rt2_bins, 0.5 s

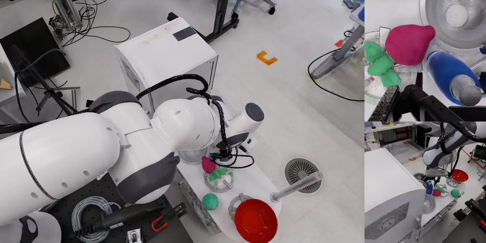R 644 41 70, -16 14 -98, 47 88 5, 75. Camera 308 -209 1034, 25 41 -88, 85 -52 0

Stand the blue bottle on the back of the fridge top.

0 128 128 128 128 128 127 215
